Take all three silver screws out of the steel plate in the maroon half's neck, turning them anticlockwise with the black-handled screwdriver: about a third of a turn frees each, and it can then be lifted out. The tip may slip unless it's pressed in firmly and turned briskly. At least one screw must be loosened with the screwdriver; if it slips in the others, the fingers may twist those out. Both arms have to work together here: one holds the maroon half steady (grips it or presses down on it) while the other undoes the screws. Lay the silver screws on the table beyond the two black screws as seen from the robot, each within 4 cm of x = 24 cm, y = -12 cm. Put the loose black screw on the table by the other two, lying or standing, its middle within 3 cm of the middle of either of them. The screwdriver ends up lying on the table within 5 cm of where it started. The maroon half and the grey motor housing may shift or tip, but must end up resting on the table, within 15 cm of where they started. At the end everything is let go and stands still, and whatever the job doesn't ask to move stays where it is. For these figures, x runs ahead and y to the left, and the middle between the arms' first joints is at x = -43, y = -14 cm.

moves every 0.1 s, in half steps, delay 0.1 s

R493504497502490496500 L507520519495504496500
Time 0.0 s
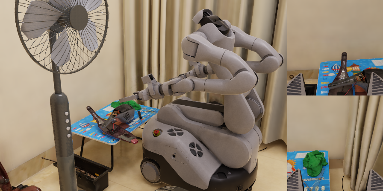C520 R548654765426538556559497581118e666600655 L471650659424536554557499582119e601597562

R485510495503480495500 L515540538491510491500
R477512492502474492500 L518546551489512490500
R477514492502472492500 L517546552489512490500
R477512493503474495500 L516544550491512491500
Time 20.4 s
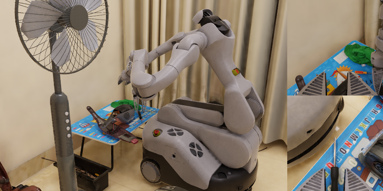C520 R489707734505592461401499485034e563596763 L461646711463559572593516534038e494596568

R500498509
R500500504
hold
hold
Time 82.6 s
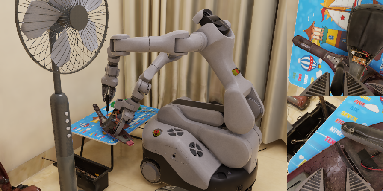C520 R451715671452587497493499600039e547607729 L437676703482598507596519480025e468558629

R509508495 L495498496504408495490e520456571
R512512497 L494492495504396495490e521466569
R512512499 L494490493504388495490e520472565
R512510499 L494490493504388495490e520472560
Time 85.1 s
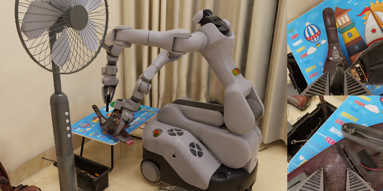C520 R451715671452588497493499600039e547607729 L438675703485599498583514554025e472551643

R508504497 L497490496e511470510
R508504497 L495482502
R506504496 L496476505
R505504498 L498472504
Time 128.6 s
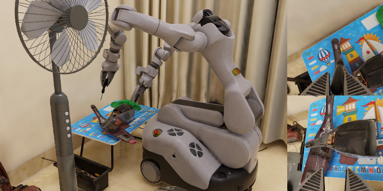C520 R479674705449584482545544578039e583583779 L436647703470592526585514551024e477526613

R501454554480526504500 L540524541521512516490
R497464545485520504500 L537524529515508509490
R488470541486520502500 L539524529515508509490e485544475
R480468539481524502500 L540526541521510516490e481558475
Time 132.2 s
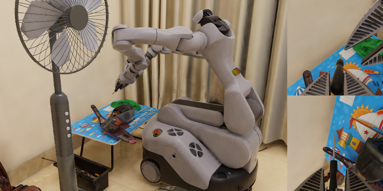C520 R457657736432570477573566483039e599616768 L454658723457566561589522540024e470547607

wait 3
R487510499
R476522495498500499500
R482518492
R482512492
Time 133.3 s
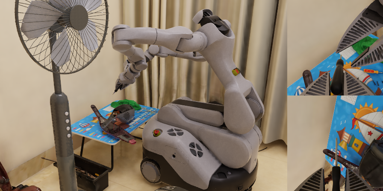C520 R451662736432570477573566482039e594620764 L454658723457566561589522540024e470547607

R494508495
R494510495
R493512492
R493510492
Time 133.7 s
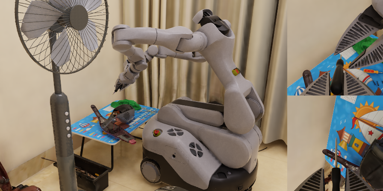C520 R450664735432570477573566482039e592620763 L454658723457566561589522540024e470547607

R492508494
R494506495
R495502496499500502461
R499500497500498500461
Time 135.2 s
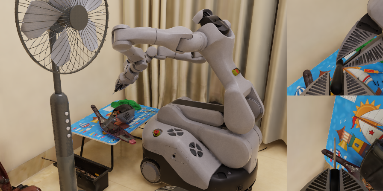C520 R449666734432569476573566482024e591622761 L454658723457566561589521539024e470547607

hold
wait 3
R498502499
R497504496
R495504496
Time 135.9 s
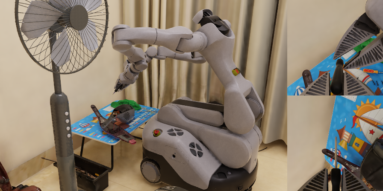C520 R448665734432569476573566482025e591622761 L454658723457566561589522540024e470547607

R497504496
R499504497500500500474
R499504497500500500474
R499502497500500500485
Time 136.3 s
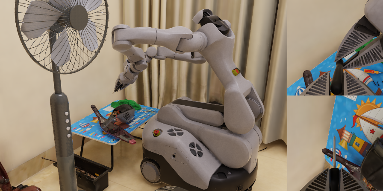C520 R448666734432569476573566482016e591622761 L454658723456566561589522540024e470547607

R499502497500500500485
R501502498500500500485
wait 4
L502500501500500500522
L502500501500500500522
L502500501500500500520
hold
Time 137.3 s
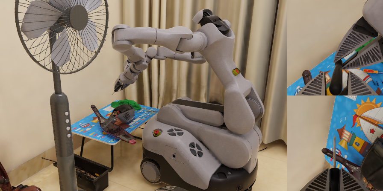C520 R448666733432569476573566482016e591622761 L454658723457566561589522539042e470547607

hold
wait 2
L497488512
L495476524
L486462535
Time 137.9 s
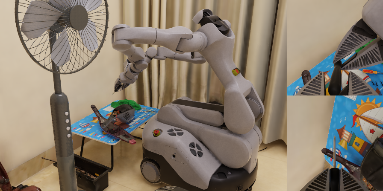C520 R448666733432569476573566482016e591622761 L454657724457567561589521540044e470546608

L482458538
R505502503504490502490 L472472518500498496500
R512504503507482503490 L460492495498494490500
R517506506510476502490 L446510470498490486500
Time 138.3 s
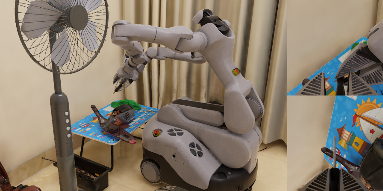C520 R449666733432569475573567486016e591621762 L451652729458568560589519541044e471542610

R518506504512476503490 L442518459497490483500
R515504505512478503490 L443526451496490485500
R515506505512476503490 L444526450496488485500e503518461
R516504508511476505490 L447530449497488483500e504520464
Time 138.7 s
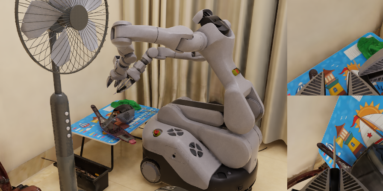C520 R452668733436570469573568503016e593619764 L441655722462573557588510546044e472542604

R515504509511476505490 L448536447497490483500
R516506508512476503490 L448534447497490483500
R514504507512476503490 L446534446495488482500
R514502507512478503490 L449532449496488485500
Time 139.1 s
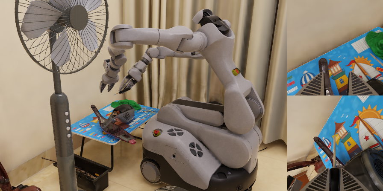C520 R456670734440571464569569520016e592616766 L432661713468578553586500552044e472545600

R516504508512476503490 L455542450497490483500
R519504507513472506490 L463556452496490480500
R513502506511476505490 L470548460494490484500
R514502504509478504490 L490558473495492487516e490530511
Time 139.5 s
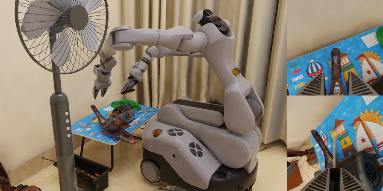C520 R460671735444572460562569537016e590613768 L423668705474583550581491558044e471547600

R514502502512476503490 L503570479495492487516e489538515
R514502502510476502490 L511578476496492485510
R514500502511474505490 L512576484497494488500
R518504504513470506490e473474505 L508572493498494490500
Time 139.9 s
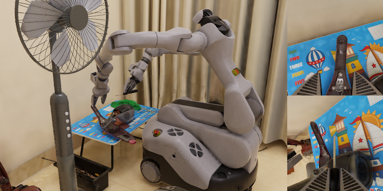C520 R463673736449574456554567551016e586610769 L423680702478586547577485562059e469552603

R515502501510478502490 L508556493497496492500
R514496504512476503490 L505542494
R518502504513470506490 L504538497
R523506502515464505490 L502526496
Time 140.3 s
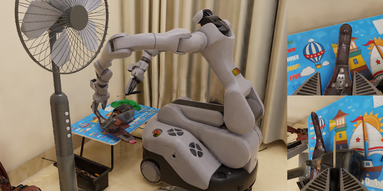C520 R467675737456577454539563567016e581606769 L424691701481587546575483564059e468557608

R525506503515464505490 L500514496
R524502500515464505490 L497504496
R524500500515464505490 L499502497
R520498500514464507490e481462509
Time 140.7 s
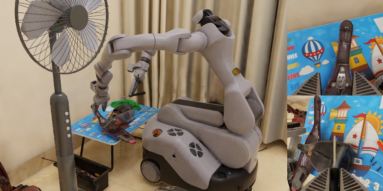C520 R473677738464581453521556580016e575603768 L425692701481587545575483564059e468558608

R522500501513466506490e489456515 L499502497
R515494511516466508490
R513494510516466508490
R516498503516466508490
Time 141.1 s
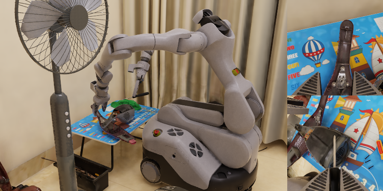C520 R479680739474585454498548588016e573596770 L424692701481587545575483564059e468558608

R516498503516466508490e502456519
R516500508516464508490e504452520
R508490515517466510490
R511492510515466509490
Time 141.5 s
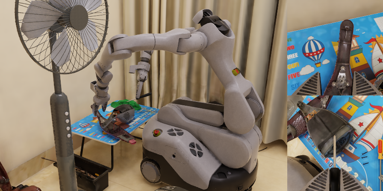C520 R484682740482589458471536589016e573589773 L424692701481587545575483564059e468558608

R516500508514464507490
R514502507514464509490
R512504503513466510490
R512512499508466511490
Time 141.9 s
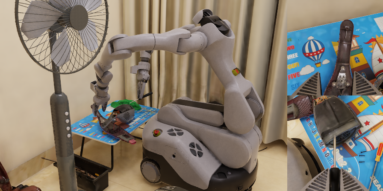C520 R488683741487592463451527583016e575586774 L424692701481587545575483564059e468558608

R508518497503464512490
R503524493499464515490
R500528491498464514490
R502532490496464514490
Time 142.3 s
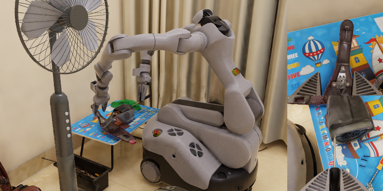C520 R490688741489592462430520569016e578585776 L424692701481587545575483564059e468558608

R502536490496466514490
R503536488496466514490
R505536489496464514490
R505536489496464514490
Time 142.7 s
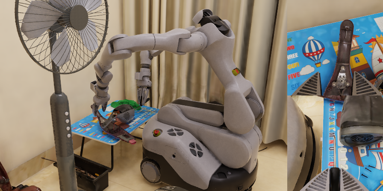C520 R491695739490590457414514549016e579589775 L424692701481587545575483564059e468558608

R506538487494464513490
R506540487494464513490
R506540487496464514490
R507540486497466512490
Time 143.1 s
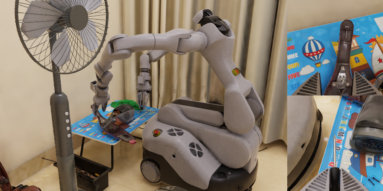C520 R492702738493588453403506525016e577595772 L424692701481587545575483564059e468558608

R505538485495468511490
R494536484497480507490
R488530483498490504490
R485524484498494504490
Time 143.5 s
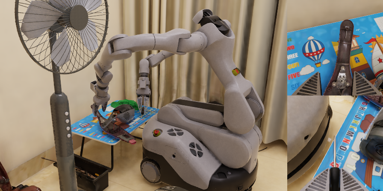C520 R492710735497587450400500507016e573602767 L424692701481587545575483564059e468558608

R486518487
R489514490
R491510491
R490508493
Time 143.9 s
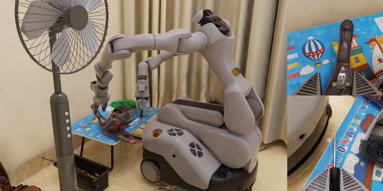C520 R491713734496586449400499506016e570605763 L424692701481587545575483564059e468558608

R490508493
R492504494e487494494
R494504495e489494495
R486498498
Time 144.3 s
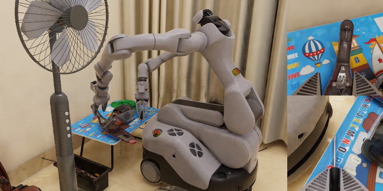C520 R491715733497586449400500505016e569606761 L424692701481587545575483564059e468558608

R488500497
R493500497500500500521
R494498495500500500521
R495496496499500502519
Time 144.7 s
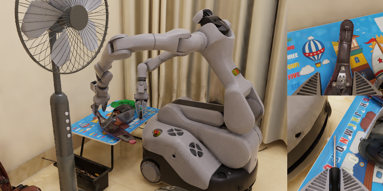C520 R489715733497587450400499505024e568606760 L424692701481587545575483564059e468558608

R496498498
R496498503
R496498500
R496498498
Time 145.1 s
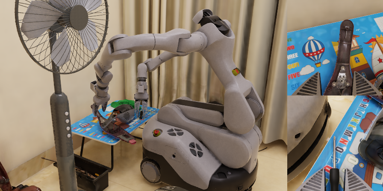C520 R489715733497586450400499505034e568606761 L424692701481587545575483564059e468558608

hold
hold
hold
hold
R500484504 L494506508501500498461
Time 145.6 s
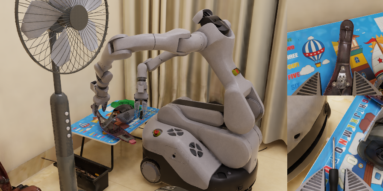C520 R489715732496586450400499505034e568605761 L424692701481587545575483564059e468558609

R502468510 L489512519501498498461
R507452523498506499500 L486520529500498500478
R514444531498510499500 L486522535
R528444540496520500500 L486522535
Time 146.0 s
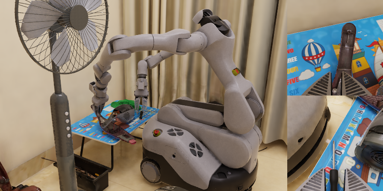C520 R490708734495586449400499507034e571601766 L421695704481587545574483565018e467560614

R536444541495528502500 L487522533501498498500
R529464533497520501500 L493514523
R529464533495522502500 L497514516
R536458532493528501500 L497514516
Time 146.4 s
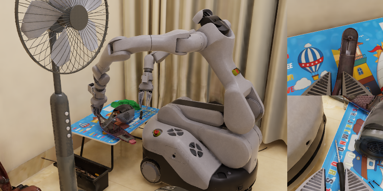C520 R495698739486583446403498522034e586593776 L419699709481587545574483565019e466563621

R535466534496524500500 L499512513
R528468531496520500500 L502508510
R526470525495520502500 L500506509
R526474525495520502500 L500506509
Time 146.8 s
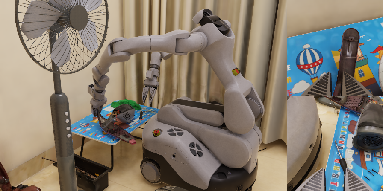C520 R500692744478581446406498535034e597589780 L418701711481587545574483565019e467565623

R523478522497516501500 L501506507
R515488516498510499500 L503502508
R510488511498508499500 L504500506
R511490510498508499500 L502498505
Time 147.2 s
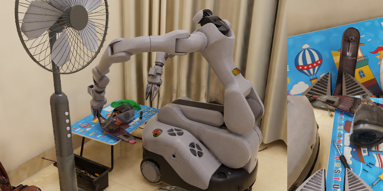C520 R504688747472580446410498544034e606586781 L418702711481587545574483565019e467565624

R513490510498508499500 L501498503
R511492510500506500500 L501498503
R509492509500506500500 L503498504
R509494509498506499500
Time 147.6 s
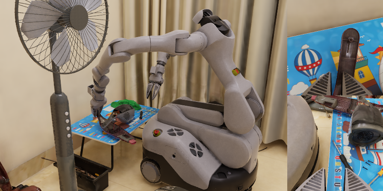C520 R505686748470579447412499548034e610585782 L418702712481587545574482565019e467565624

R509494509498506499500
R507494508
R506496505
R504500502
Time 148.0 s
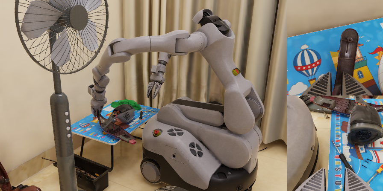C520 R506685749468578447413499550034e612585782 L418702712481587545574482565019e467565624

R504502502
R504502502
R504502502
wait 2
L500500500500500500495
L500500500500500500495
L500500500500500500492
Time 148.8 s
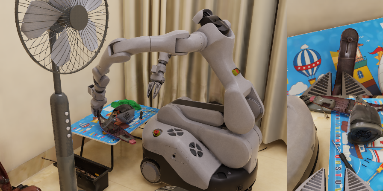C520 R507685750468579447413499550034e612585782 L418702712481587545574482565016e467565624

L500500500500500500494
L500500500500500500495
L500500500500500500495
L500500500500500500495
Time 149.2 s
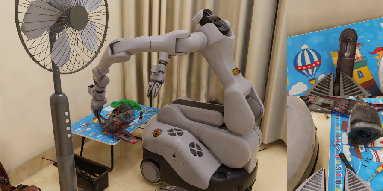C520 R507685750468579447414499550034e612585782 L418702712481587545573482565008e467565624

L500500500500500500495
L500500500500500500495
L500500500500500500495
L500500500500500500495
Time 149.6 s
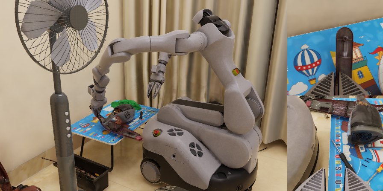C520 R507685750468579447414499550034e612585782 L418702712481587545573482565006e467565624

L500500500500500500506
hold
hold
hold
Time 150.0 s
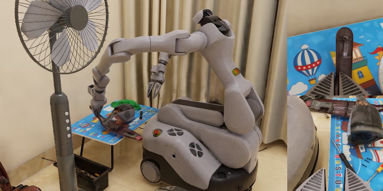C520 R507685750468579447414499550034e612585782 L418702712481587545573482565006e467565624

L494500495500496500500
L485500489500492500500
L479500484500488500500
L475500482500486500500
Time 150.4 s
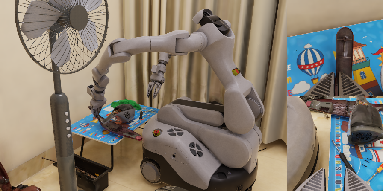C520 R507685750468579447414499550034e612585782 L416702710479587544570482569006e467566624

L482500487500492500500
L484500488500492500500
L484498488500492500500
L484500488500492500500
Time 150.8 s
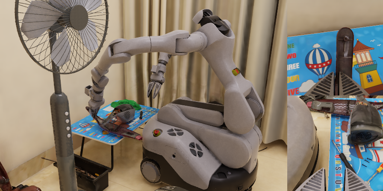C520 R507685750468579447414499550034e612585782 L413702708477587543566482573006e466566623

L486500491500494500500
L490500493
L490498493499496502500
L488498492500494500500
